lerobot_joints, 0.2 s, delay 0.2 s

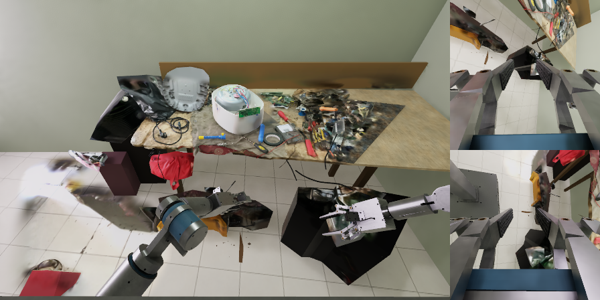R joints 115 -43 -103 -90 71 85 -79, 421 -360 154, 27 40 -87, 96 -5 28, 47. L joints -89 -112 141 -103 16 73 -63, 478 -65 211, 50 -51 -70, 12 -76 64, 44. Torso joints 294. Base. Camera 51 0 869, 73 0 -68, 0 -100 0
{"right_j1.pos": 115.2, "right_j2.pos": -42.9, "right_j3.pos": -102.5, "right_j4.pos": -90.3, "right_j5.pos": 71.2, "right_j6.pos": 85.3, "right_j7.pos": -79.2, "right_grip.pos": 51, "left_j1.pos": -88.5, "left_j2.pos": -112.1, "left_j3.pos": 141.3, "left_j4.pos": -102.6, "left_j5.pos": 16.2, "left_j6.pos": 72.5, "left_j7.pos": -62.7, "left_grip.pos": 47, "t1.pos": 293.6, "forward.pos": 0.0, "left.pos": 0.0, "turn_left.pos": 0.0}

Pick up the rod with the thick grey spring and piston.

{"right_j1.pos": 115.2, "right_j2.pos": -42.9, "right_j3.pos": -102.5, "right_j4.pos": -90.2, "right_j5.pos": 71.2, "right_j6.pos": 85.3, "right_j7.pos": -79.3, "right_grip.pos": 50, "left_j1.pos": -88.5, "left_j2.pos": -112.1, "left_j3.pos": 141.3, "left_j4.pos": -102.6, "left_j5.pos": 16.2, "left_j6.pos": 72.5, "left_j7.pos": -62.7, "left_grip.pos": 47, "t1.pos": 265.7, "forward.pos": 0.0, "left.pos": 0.1, "turn_left.pos": 0.0}
